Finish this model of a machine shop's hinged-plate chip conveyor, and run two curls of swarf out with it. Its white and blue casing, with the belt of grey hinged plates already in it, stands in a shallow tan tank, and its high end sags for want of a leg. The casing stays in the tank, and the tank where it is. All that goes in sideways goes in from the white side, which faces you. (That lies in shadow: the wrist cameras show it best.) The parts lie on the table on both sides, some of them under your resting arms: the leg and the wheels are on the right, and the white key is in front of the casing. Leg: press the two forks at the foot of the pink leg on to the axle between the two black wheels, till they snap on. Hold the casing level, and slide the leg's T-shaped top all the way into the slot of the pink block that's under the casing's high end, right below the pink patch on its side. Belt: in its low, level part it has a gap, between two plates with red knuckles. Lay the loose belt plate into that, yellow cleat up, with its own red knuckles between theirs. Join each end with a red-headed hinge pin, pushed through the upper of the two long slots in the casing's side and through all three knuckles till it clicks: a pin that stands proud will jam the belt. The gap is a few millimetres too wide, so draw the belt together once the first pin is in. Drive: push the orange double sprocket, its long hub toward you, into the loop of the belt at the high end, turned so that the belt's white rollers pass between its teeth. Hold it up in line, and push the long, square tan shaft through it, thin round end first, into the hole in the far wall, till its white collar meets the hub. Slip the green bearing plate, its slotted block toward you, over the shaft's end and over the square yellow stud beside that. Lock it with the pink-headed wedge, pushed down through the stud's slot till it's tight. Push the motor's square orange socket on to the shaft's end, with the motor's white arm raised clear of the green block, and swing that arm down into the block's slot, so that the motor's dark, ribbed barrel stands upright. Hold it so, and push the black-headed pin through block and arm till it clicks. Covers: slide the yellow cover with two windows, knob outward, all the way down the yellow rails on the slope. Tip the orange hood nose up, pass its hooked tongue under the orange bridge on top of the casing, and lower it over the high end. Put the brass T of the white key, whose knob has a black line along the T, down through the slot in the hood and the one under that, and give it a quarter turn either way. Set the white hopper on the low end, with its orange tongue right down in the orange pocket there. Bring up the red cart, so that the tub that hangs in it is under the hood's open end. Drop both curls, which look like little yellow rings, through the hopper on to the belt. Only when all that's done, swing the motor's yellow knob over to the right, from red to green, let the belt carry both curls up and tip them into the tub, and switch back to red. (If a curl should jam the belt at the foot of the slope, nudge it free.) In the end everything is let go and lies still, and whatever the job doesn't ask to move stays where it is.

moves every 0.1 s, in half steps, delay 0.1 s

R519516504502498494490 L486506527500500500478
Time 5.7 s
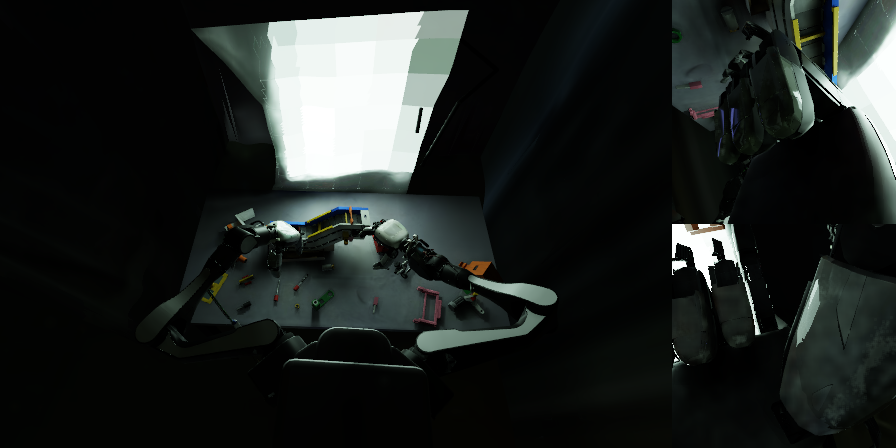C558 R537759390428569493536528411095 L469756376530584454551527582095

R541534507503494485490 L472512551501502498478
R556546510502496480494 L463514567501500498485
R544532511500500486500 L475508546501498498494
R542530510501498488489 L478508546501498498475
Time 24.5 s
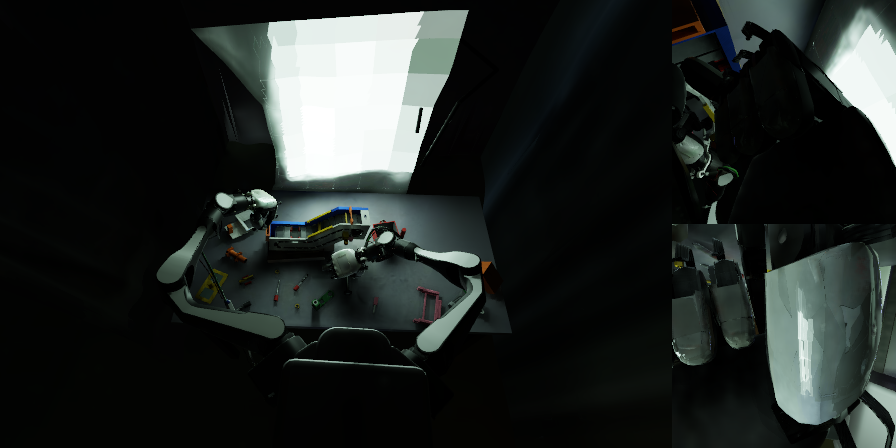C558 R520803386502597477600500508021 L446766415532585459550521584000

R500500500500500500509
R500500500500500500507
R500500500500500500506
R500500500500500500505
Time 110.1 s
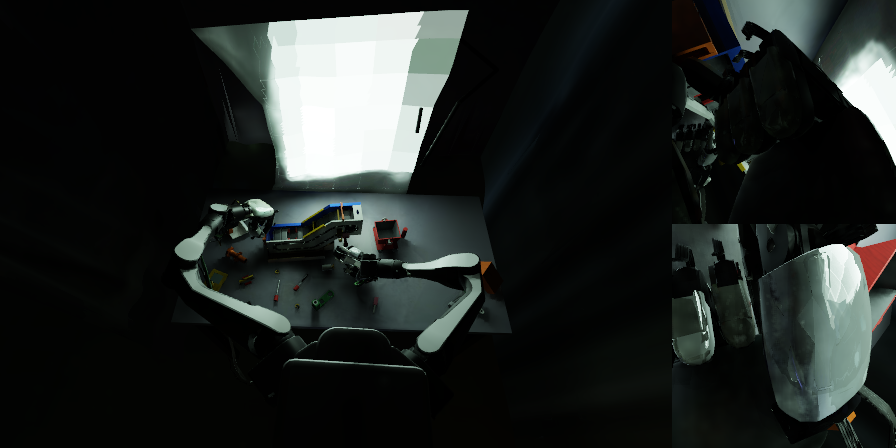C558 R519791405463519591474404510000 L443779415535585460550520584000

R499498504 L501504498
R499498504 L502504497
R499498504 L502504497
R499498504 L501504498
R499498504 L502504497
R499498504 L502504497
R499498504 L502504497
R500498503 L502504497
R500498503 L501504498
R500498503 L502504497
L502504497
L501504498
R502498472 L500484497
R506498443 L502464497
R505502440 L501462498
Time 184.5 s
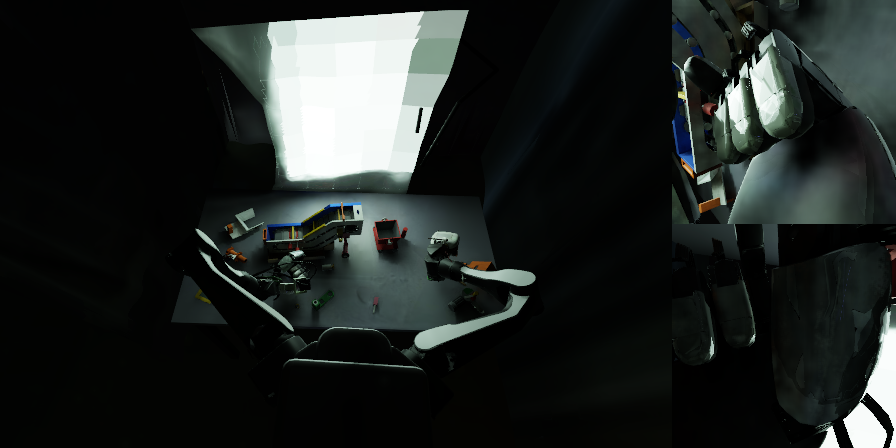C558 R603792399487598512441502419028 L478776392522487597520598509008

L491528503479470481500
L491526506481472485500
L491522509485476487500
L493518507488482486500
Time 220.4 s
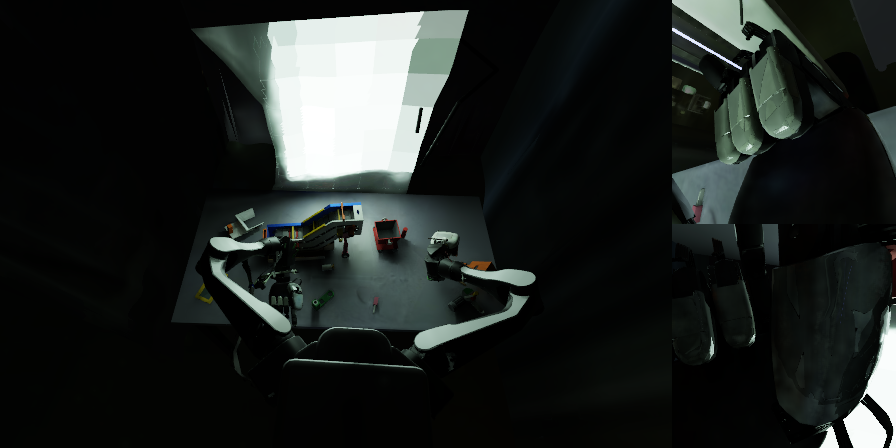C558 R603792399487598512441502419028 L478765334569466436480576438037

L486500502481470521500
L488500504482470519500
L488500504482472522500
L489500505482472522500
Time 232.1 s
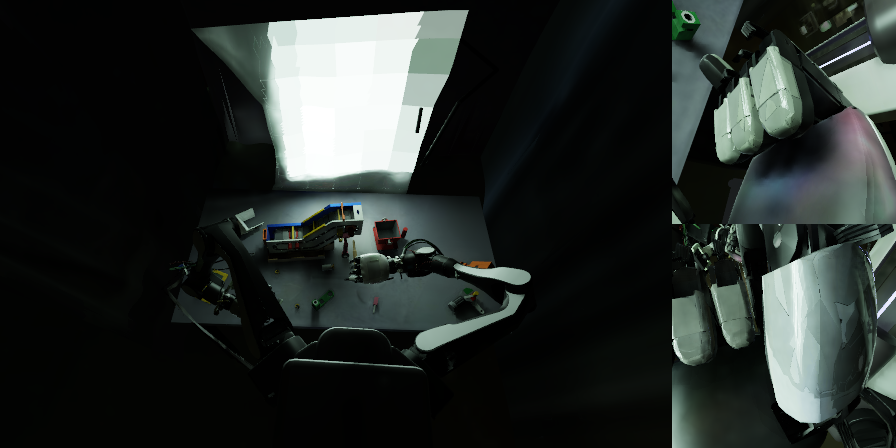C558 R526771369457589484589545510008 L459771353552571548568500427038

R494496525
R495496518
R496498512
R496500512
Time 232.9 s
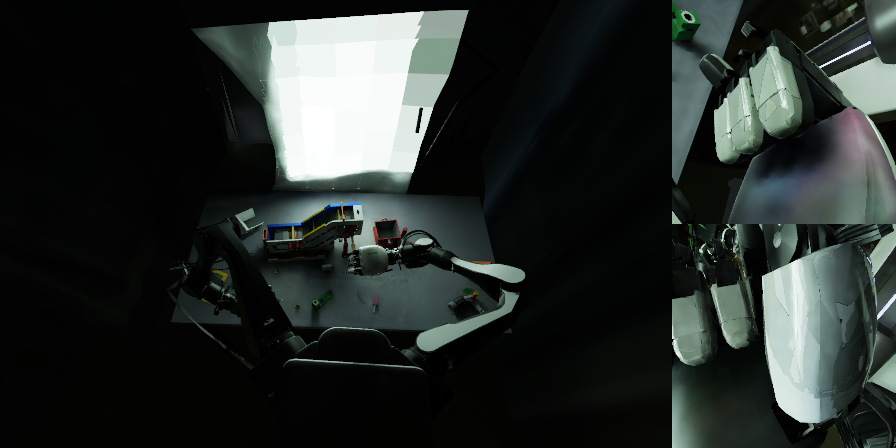C558 R525770375456588483588546511008 L459771353552571548568500427038

R499502509
hold
hold
hold
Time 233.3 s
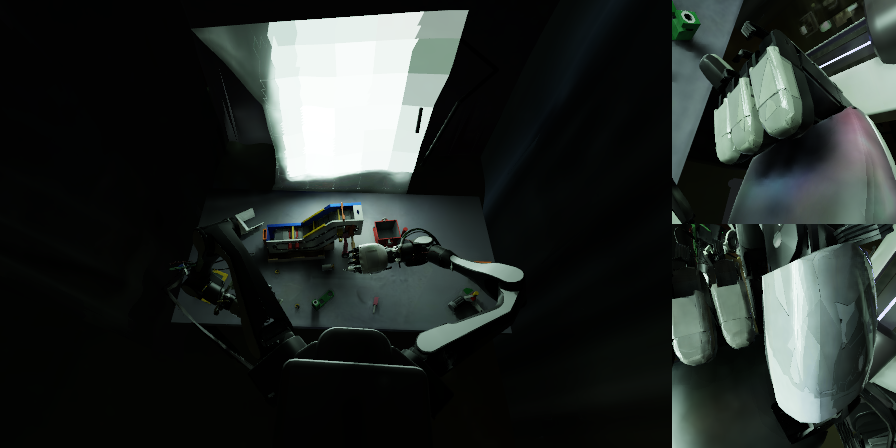C558 R525770376456588483588546511008 L459771353552571548568500427038

hold
R499498519
R498496538
R497496547
R498496545
R498496538
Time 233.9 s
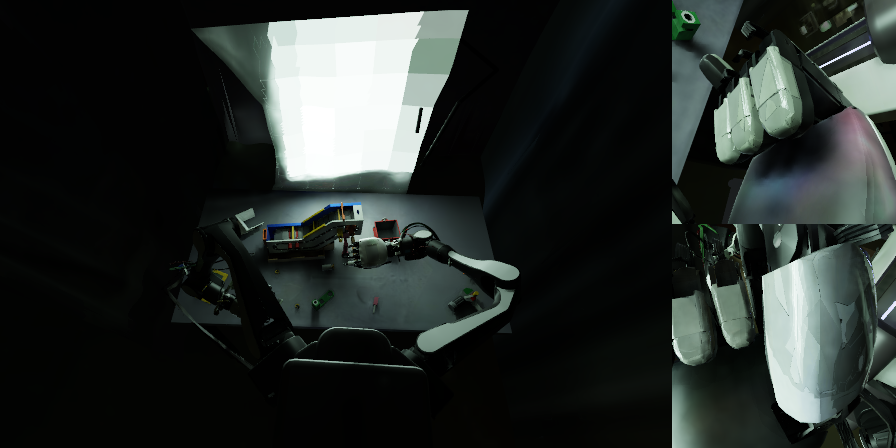C558 R525769383457588483588545511008 L459771353552571548568500427038

R498494535
R498494538504500501496
R497496539
R497496532
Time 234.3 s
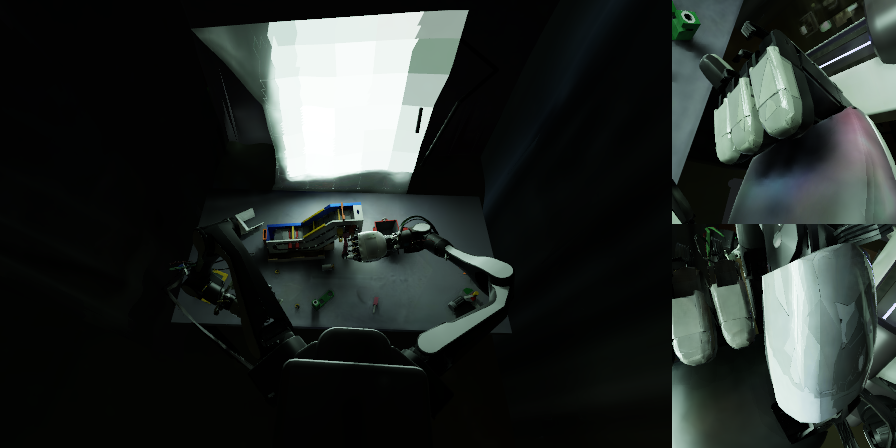C558 R525769388457589483588545512008 L459771353552571548568500427038

R497494532
R498496530503504502496
R498496530
R500496522
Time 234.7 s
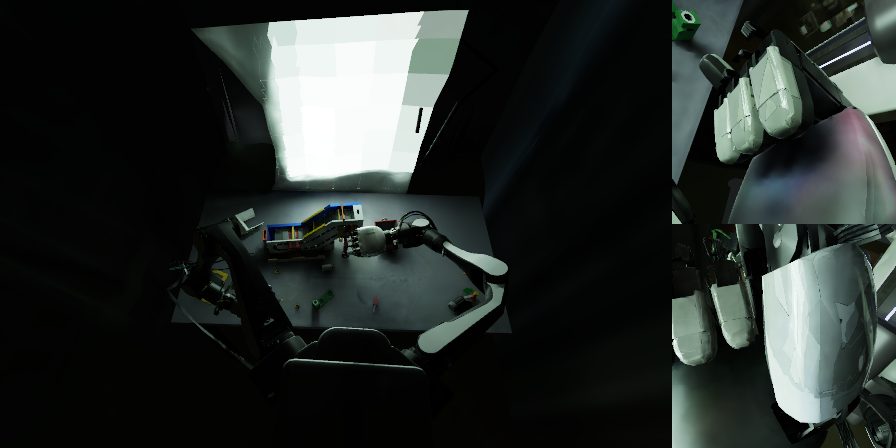C558 R525769392457589483588545512008 L459771353552571548568500427038

R499496519
R501496520
R500496517
R499496519
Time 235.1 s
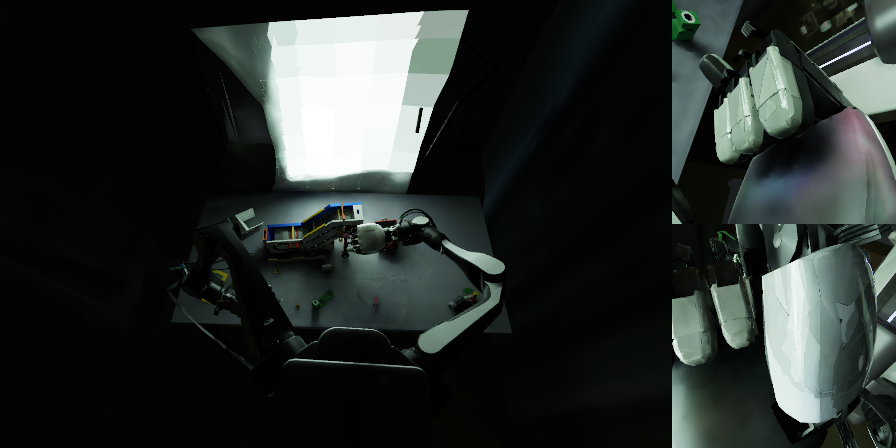C558 R524769395456588484588546512008 L459771353552571548568500427038

R498496520
R499498516
R500498510
R500498510
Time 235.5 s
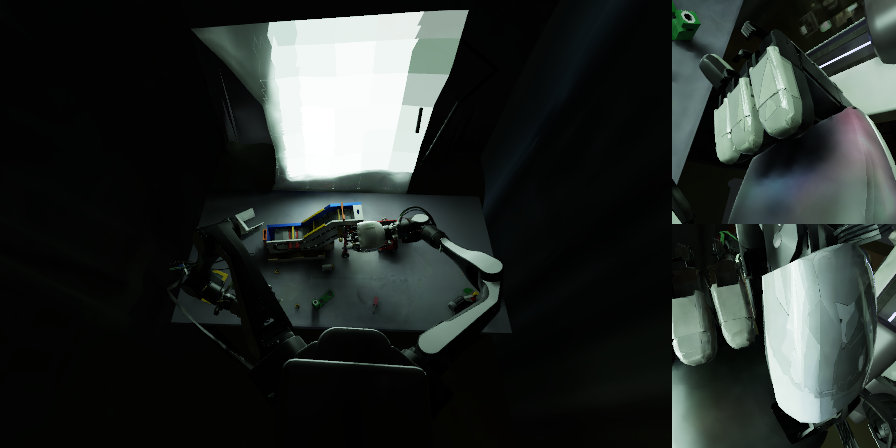C558 R524768396456588483588546512008 L459771353552571548568500427038

R500498510
R500498510
R500498510
R500498510
R501500508
R501500508
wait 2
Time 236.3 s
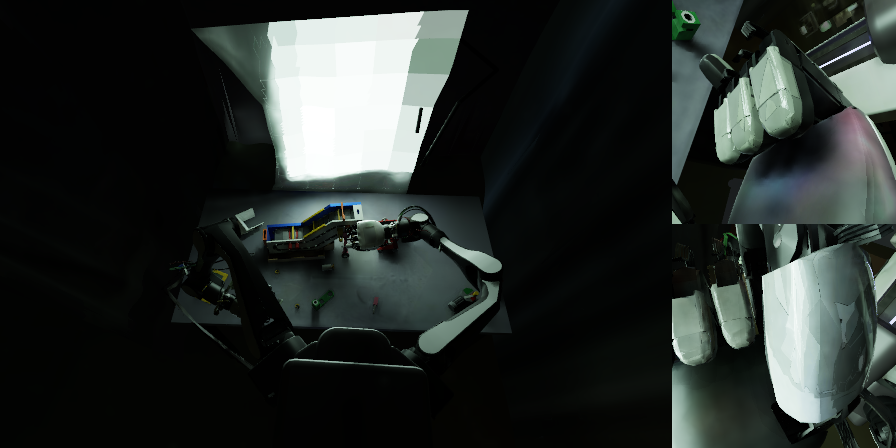C558 R524768397456588485588546512008 L459771353552571548568500427038

hold
R501502508498498499505
R501502516
R500502524
R500504522
R500504514498498499500
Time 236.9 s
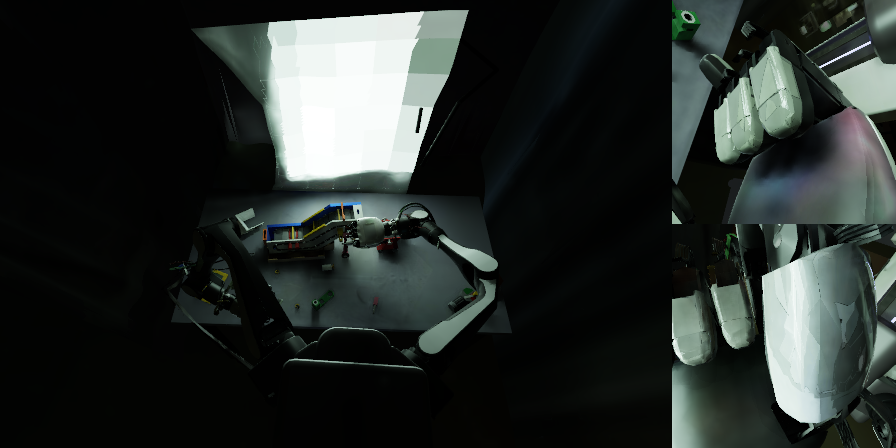C558 R524768401456588484588546512008 L459771353552571548568500427038

R501504513
R499504519
R500504517
R500502517
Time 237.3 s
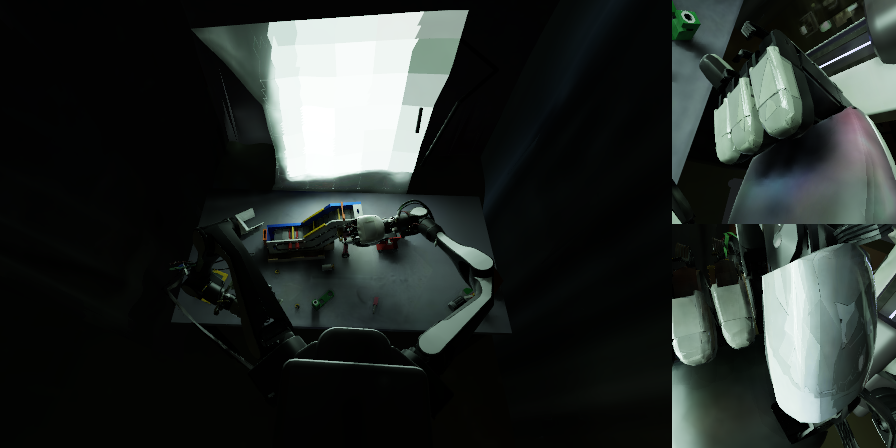C558 R524769402457588481588546513008 L459771353552571548568500427038

R499502519
R499502516
R500502514
R500500510
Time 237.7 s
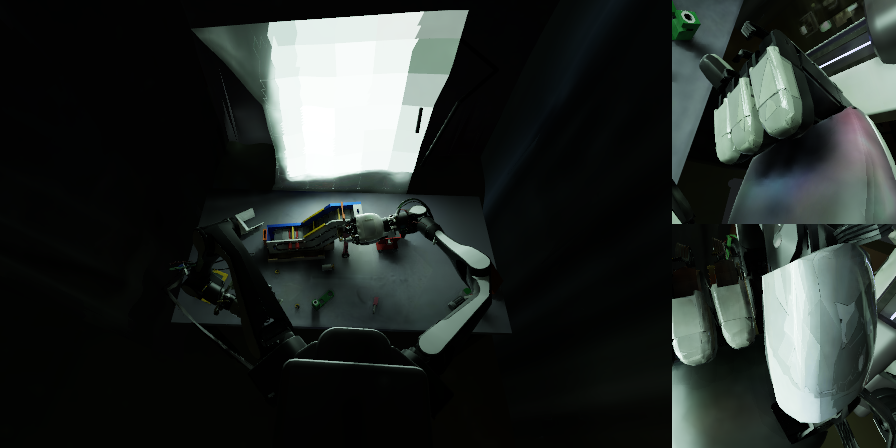C558 R524769404457588482588546512008 L459771353552571548568500427038

R502500504
hold
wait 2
R501500498500500500524 L526514498
R498500496500500500524 L553528498
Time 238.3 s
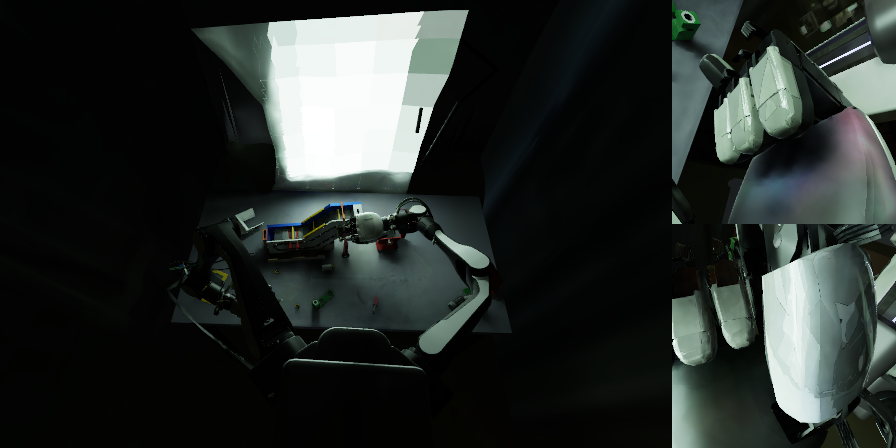C558 R524769405457589483588545512010 L460772353551571548568500427038

R495498494500500500516 L566534497
R492500487499496502511 L568534494
R490500486499494502508 L569534492
R490500486497494500506 L571532493500502497500
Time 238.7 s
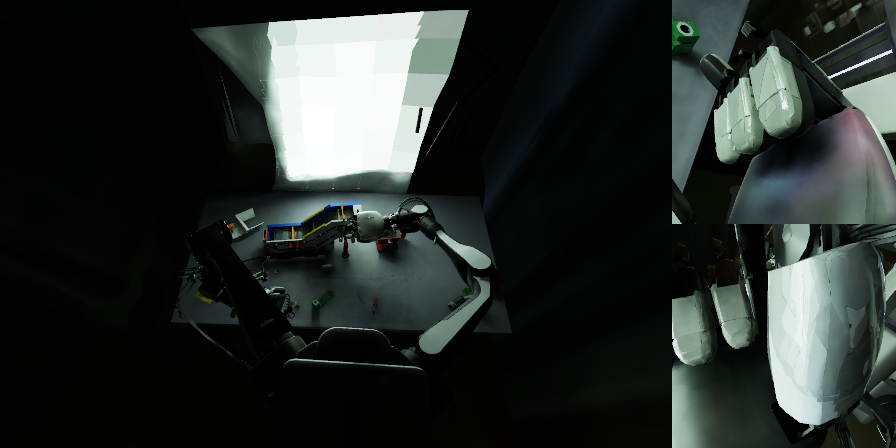C558 R525768406456589485589545510021 L473779353551571549569501427038

R492502463497494500505 L571532493
R495502441497494500505 L572532494
R498502426497494500505 L569530495
R523508428492496494506 L542518495
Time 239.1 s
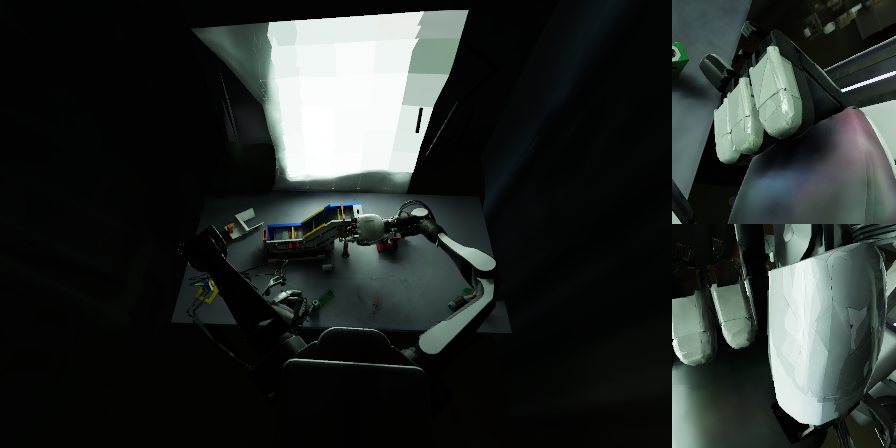C558 R524768400456589486589545511022 L486785352551571548568500427038

R547512433484498489505 L518506495
R558514441482500487505 L504502498
R565514453481502485506
R566516454480502483506
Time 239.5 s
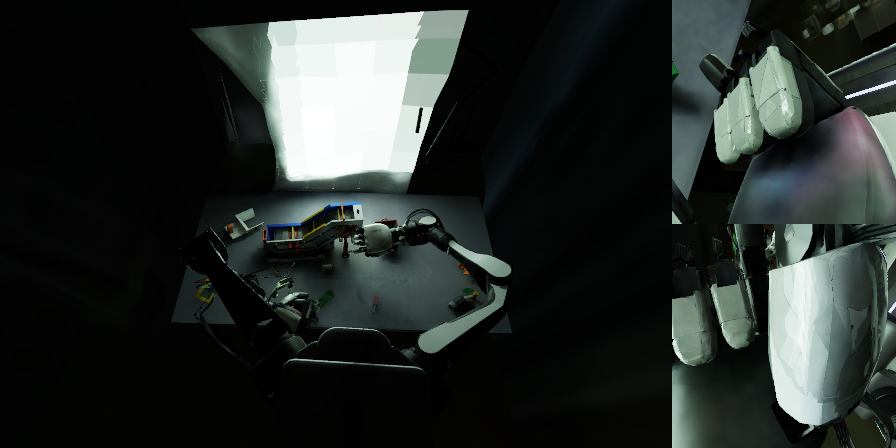C558 R535771391464590476592538504023 L488786352552571548568499427038

R567514456481502485505
R547510464485500490505
R547510464485498490505
R553510459480500486505
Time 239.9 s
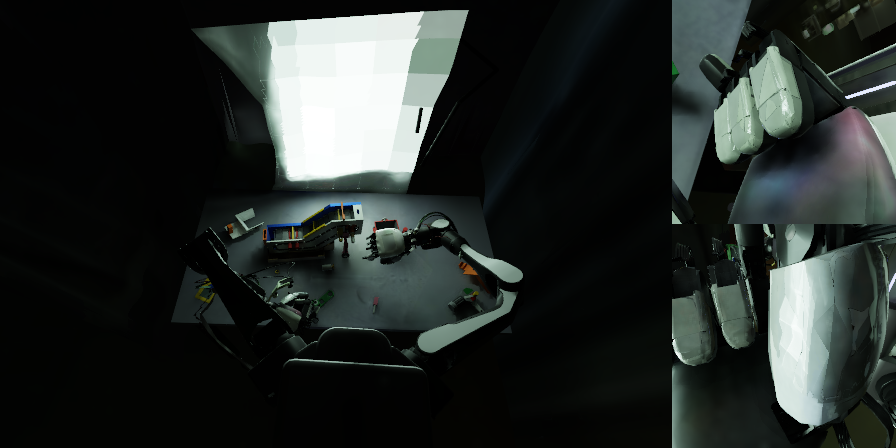C558 R546773386471590468595530497024 L488786352552571548568499427038

R564514454480500483505
R545510468486500488505
R546508466486500488505
R550508459480500486505
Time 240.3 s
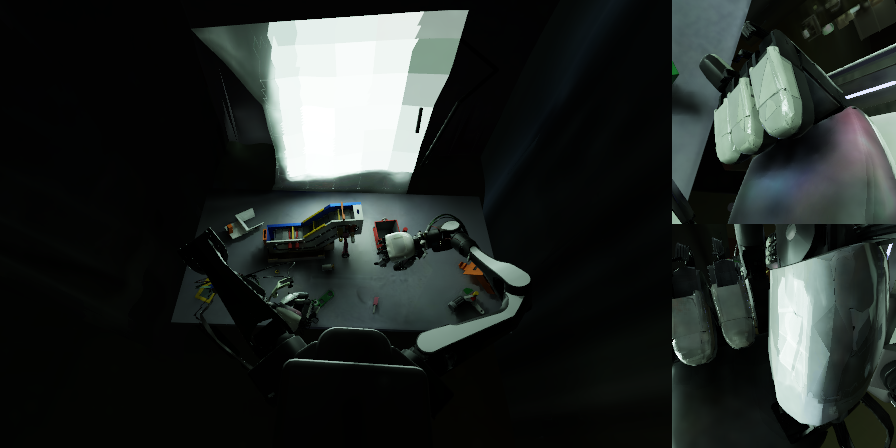C558 R557775381478589460598520492025 L488786352552571548568499427038

R562512453478500482505
R543508467486500488505
R543506467485500490506
R552506461480500486505
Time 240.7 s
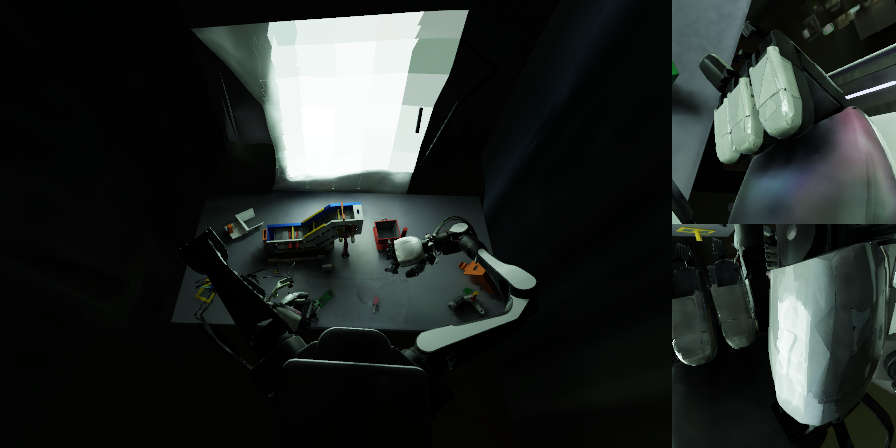C558 R566776375485586451599510488026 L488786352552571548568500427038

R557510457480500483505
R542506471486500488505
R533504474489500492505
R528504473489500492505
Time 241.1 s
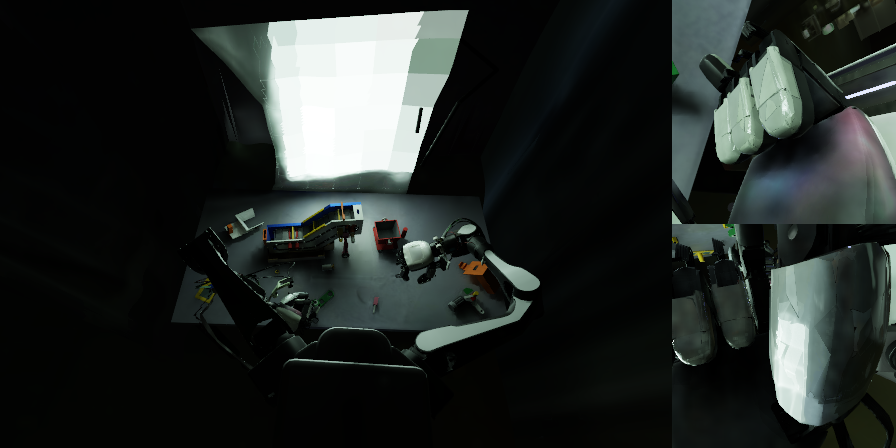C558 R576777371492582443599500485027 L488786352552571548568500427038

R527504472489498492505
R523504474490498493505
R517502480490498493505
R514502480491498496500
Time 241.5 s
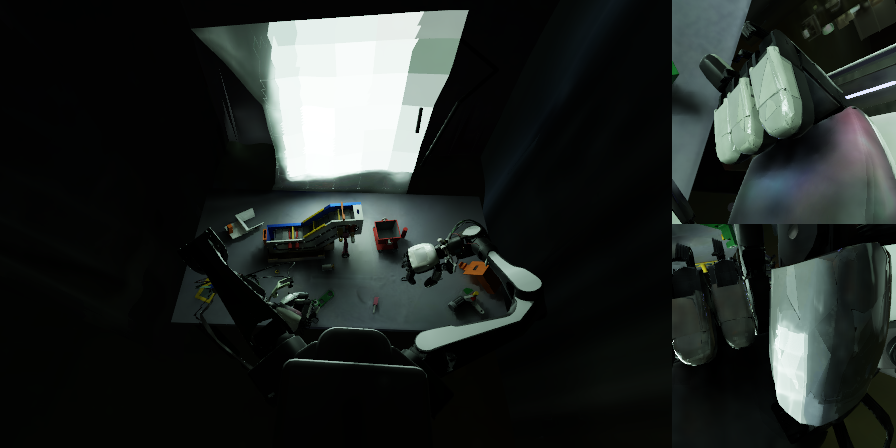C558 R581778367495579439598493484027 L488786352552571548568500427038

R509502484494498498500
R507502483494498498500
R506502485494496498500
R504502483492496497500
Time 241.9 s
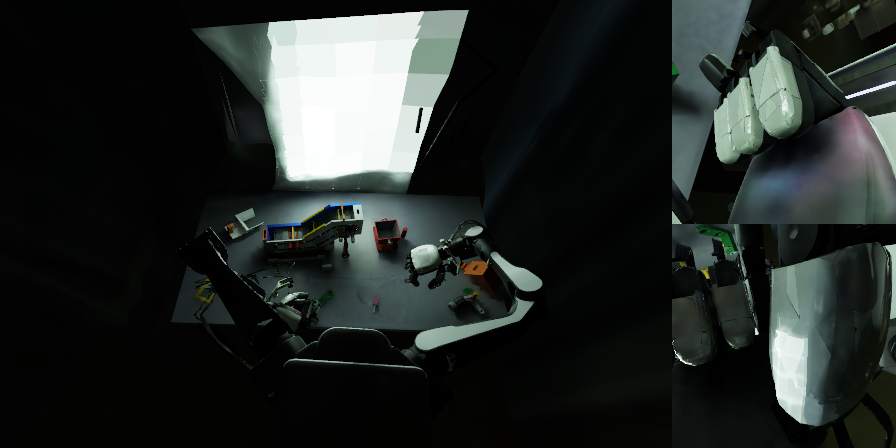C558 R583778366496578438598491483028 L488786352552571548568500427039

R506502485492498497500
R502502487496496499500
R498502489
R495500489
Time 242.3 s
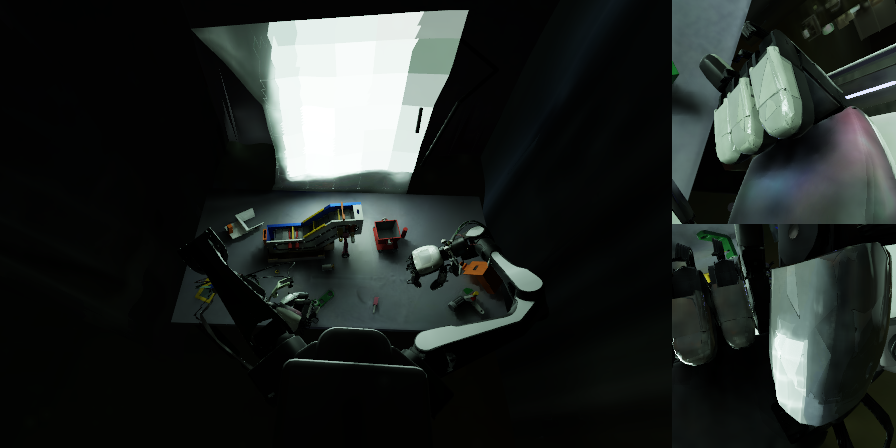C558 R585778366497577437598489483028 L488786352552571548568500427039

R495500489
R495502489
R495502489
R496502492
R496500495
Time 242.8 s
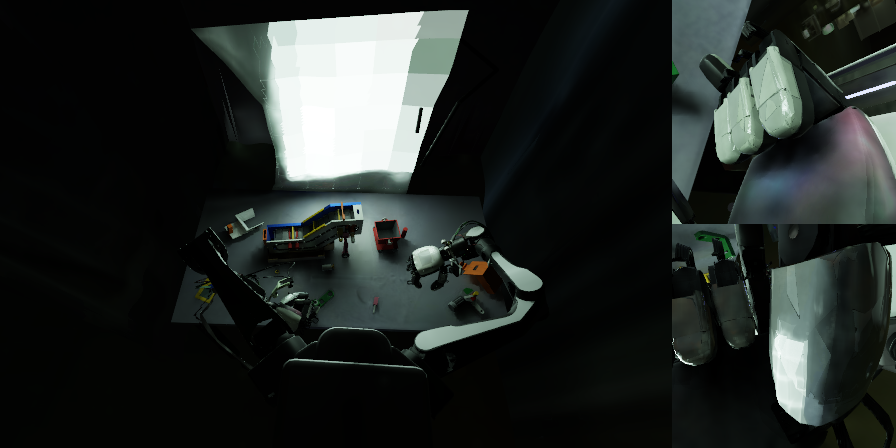C558 R585778365498577436598489484028 L488786352552571548568500427039

R497500498
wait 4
L505516503
L511528508
L512532511
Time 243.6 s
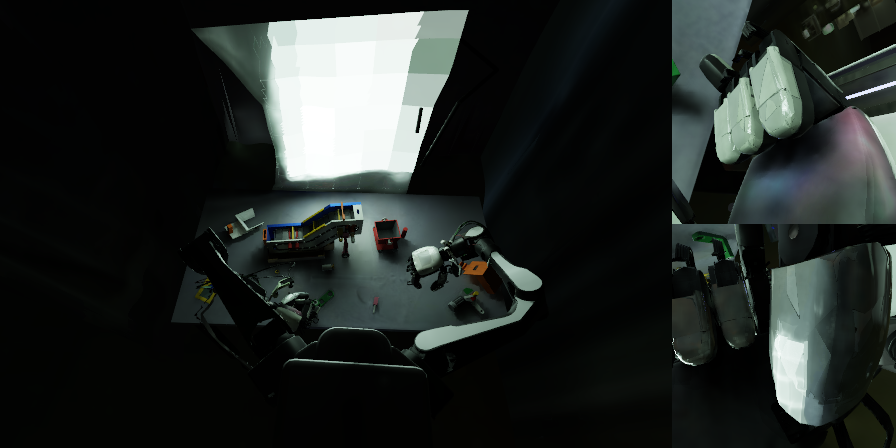C558 R585778365498577436598489484028 L489788352552571548568500427039

L509526509
L505516503
L505514503
L505514503
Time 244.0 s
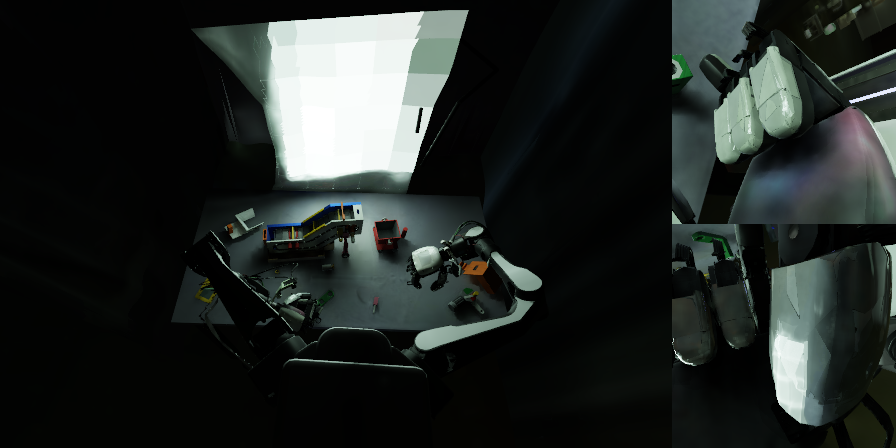C558 R585778365498577436598489485028 L491792353552571548568499427039

L504514505
L504512505
L504510505
L504510505
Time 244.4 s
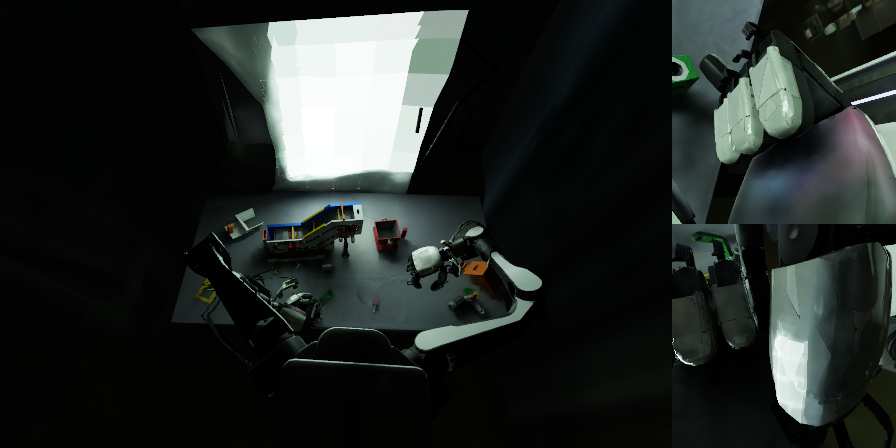C558 R585778365498577436598489485028 L491794354552571548568499427039

L505512503
L503508502
L500504500500498500460
L499502502500498500460
